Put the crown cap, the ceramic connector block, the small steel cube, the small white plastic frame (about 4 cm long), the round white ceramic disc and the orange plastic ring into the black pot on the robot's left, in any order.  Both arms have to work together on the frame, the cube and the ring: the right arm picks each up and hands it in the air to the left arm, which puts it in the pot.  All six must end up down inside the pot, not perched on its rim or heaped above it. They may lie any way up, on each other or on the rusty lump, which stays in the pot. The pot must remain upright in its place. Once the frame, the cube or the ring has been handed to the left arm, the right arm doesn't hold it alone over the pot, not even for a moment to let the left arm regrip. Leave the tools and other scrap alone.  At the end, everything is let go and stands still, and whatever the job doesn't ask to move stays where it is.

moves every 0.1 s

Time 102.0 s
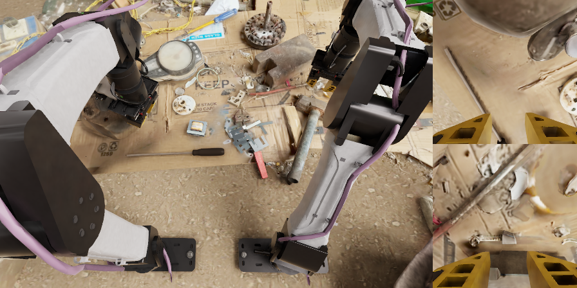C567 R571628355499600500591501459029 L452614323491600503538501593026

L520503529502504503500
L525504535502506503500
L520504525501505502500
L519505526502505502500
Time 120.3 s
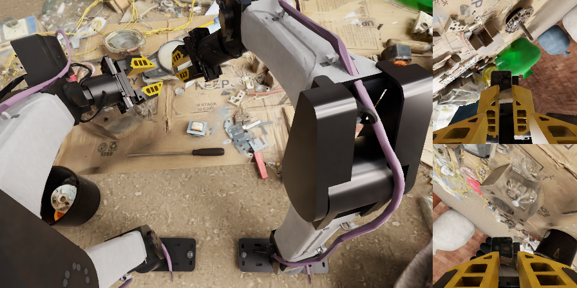C567 R474592341420559510534558426014 L467590335574533559466443575033

L508501501502501498500
L505502500
L503502498
L503503497
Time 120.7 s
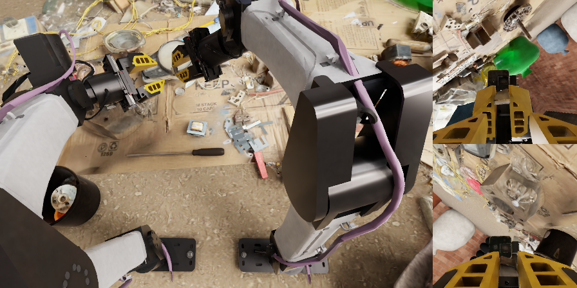C567 R474592341420559510534558426014 L468589336574532559465443574033

L504503497
L504504496
L504502497
L503500498
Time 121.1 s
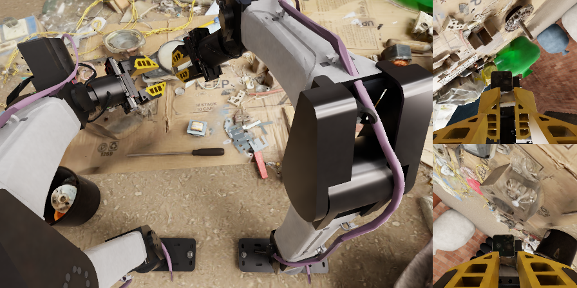C567 R474592341420559510534558426014 L468591335574532559465443574033

L502498499
hold
hold
hold
hold
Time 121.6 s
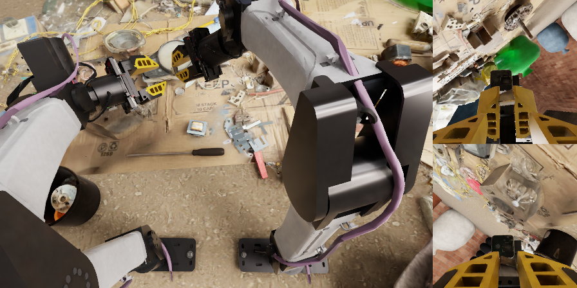C567 R474592341420559510534558426014 L468590335574531559466442574033

L504501501
L506502503
L509502505
L508502507
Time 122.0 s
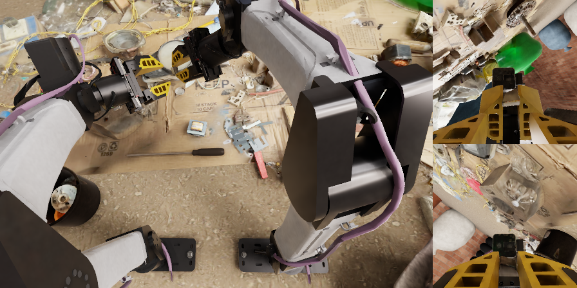C567 R474592341420559510534558426014 L471590335576530558467442575033

L504502507
L502503508
L502504509499497501500
L503506510499497501500
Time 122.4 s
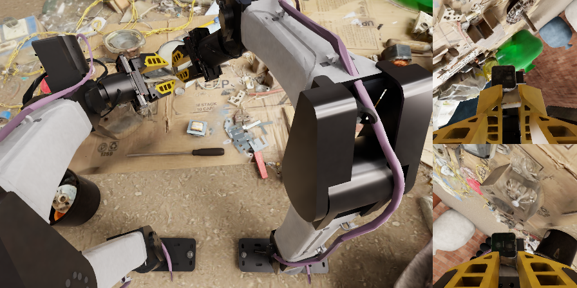C567 R474592341420559510534558426014 L474590336577529557467442574033

L503506510499497501500
L500507509499497502500
L497507508498497502500
L495507507498497502500
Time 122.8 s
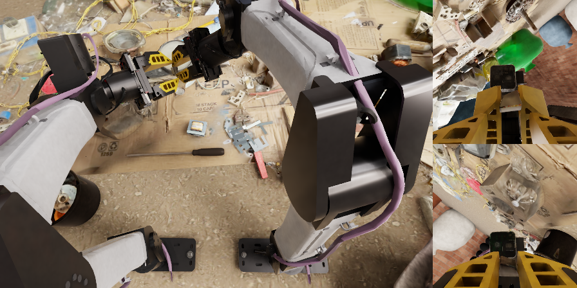C567 R474592341420559510534558426014 L475590337577529557467441574033

L495507507498497501500
L495507506498497501500
L495507506498497501500
L496506505498498501500
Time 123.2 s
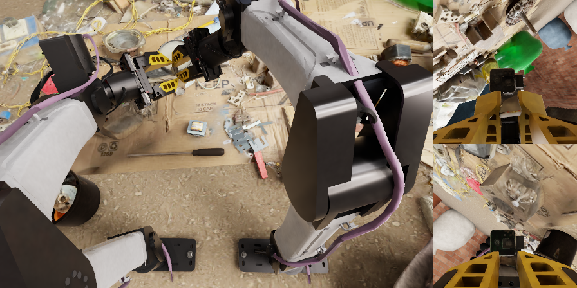C567 R474592341420559510534558426014 L475591338576530558466442574033

L497504504
L498501503
L499498502
L499497501
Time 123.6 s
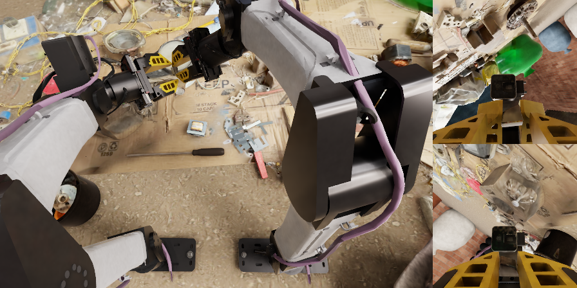C567 R474592341420559510534558426014 L474592338575531558466443575033

L499497501
L500497501
L500497501
L500497500
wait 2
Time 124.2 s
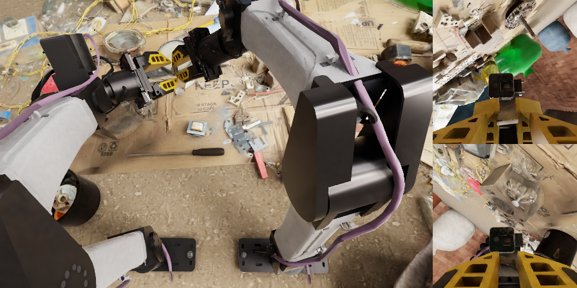C567 R474592341420559510534558426014 L474592339575531558466442574033

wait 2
L501500499500500500495
L501500499500500500495
L501500499500500500490
L500500499500500500490
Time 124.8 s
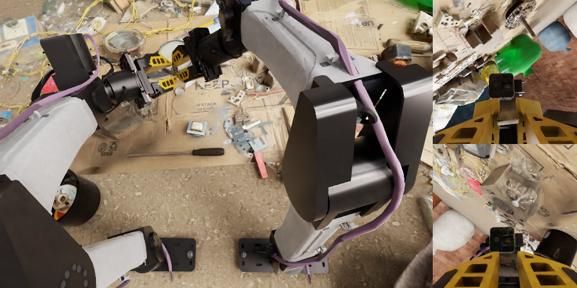C567 R474592341420559510534558426014 L474592339575531558466443574022

L500500499500500500490
L500500499500500500490
L500500500500500500492
L500500500500500500493
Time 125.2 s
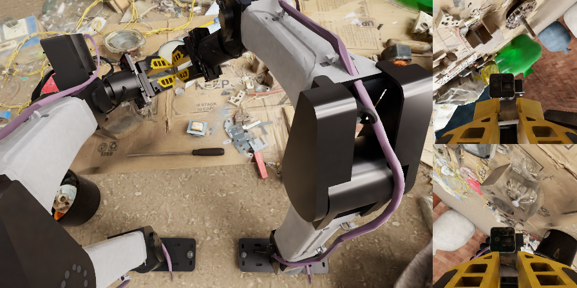C567 R474592341420559510534558426014 L474592339575531558466443575015

L500500500500500500495
L500500500500500500495
L500500500500500500505
hold
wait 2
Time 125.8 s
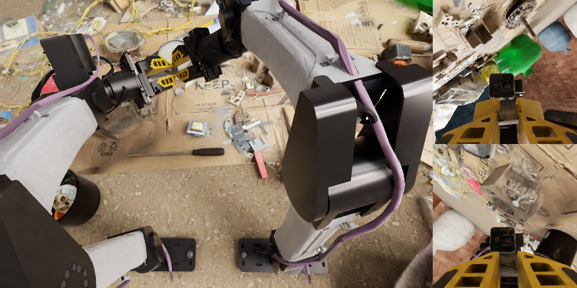C567 R474592341420559510534558426014 L474592339575531558466443575015

R501500500500500500524
R501500500500500500524
R505496500500500500515 L492496493502499502500
R510492501 L483493487503497504500
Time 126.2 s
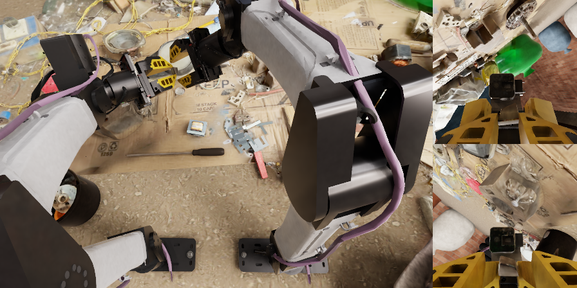C567 R474592340420559510534558426037 L474592338575531558466443575015

R518488501500499499500 L475492480506494510500
R525484502501499499500 L473492476509492516500
R530489504503496496500 L474499473509491520500
R530496502504493493500 L473508472507490522500
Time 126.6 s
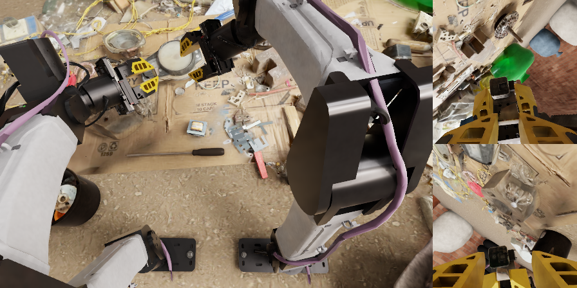C567 R482589342422562510537559428037 L465586331564534569469430564015

R526504502504491490500 L471515472504489523500
R524509502504490488500 L470517473503488524500
R523511503505490487500 L470517472502488525500
R524511504505491487500 L470517472501489525500
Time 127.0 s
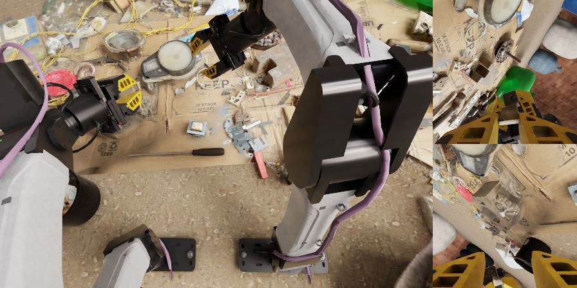C567 R488591344428569506550558435037 L456587323546542578478420556015

R524512505505491487500 L469518472499489526500
R523513506505491487500 L469520472498489526500
R522514508506491486500 L469521471496490526500
R522514508506491486500 L468520470494490526500
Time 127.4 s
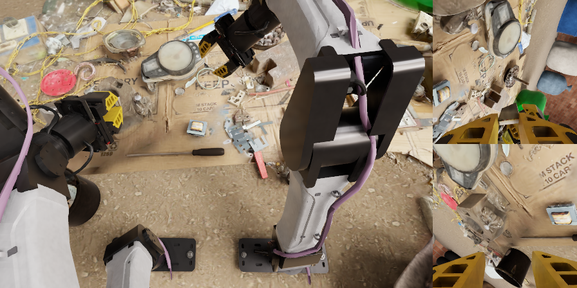C567 R492594347435576505560555443037 L448588316527548583491415552015

R522514509506491486500 L467520470492490526500
R523514509506491486500 L468520469490491526500
R523514510506491486500 L468521468487491525500
R523514510505492486500 L467521467485492524500
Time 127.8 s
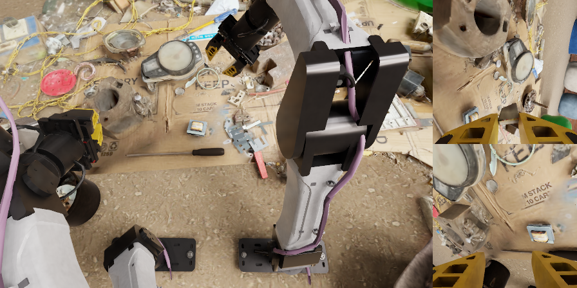C567 R497599350445583504572550452037 L438590307505557582505418556015

R523514511506492486500 L466520466482493522500
R523514511506492486500 L465516465480493522500
R523514511506492486500 L466512465478495520500
R523514512506492486500 L465509466476497519500
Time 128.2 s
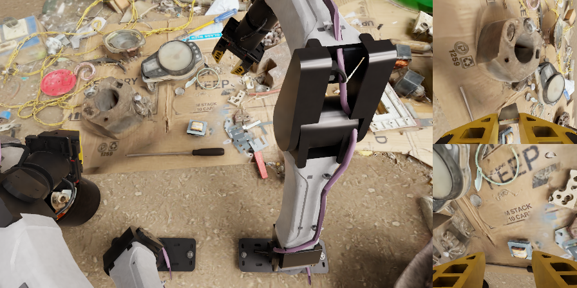C567 R503604353457590506583542463037 L427594296484570570516432572015

R523514512506492486500 L465510465474498516500
R523514513506492486500 L466513464472500512500
R523514514506492486500 L470515464471502508500
R524513515507492486500 L472515464470504506500
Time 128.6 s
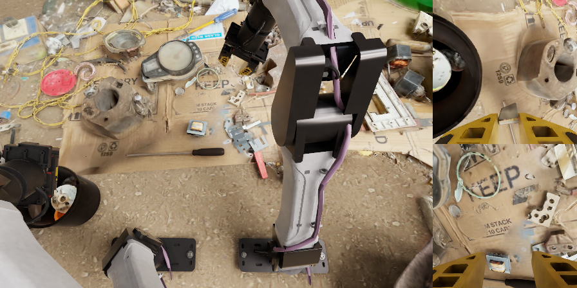C567 R508609356468595506591532473037 L416598287476583550519454587015

R523513516507492486500 L476517466470506502500
R523513517508492486500 L479518467471508499500
R523514518508492486500 L483521471472510495500
R522515518508492486500 L488523473473511493500
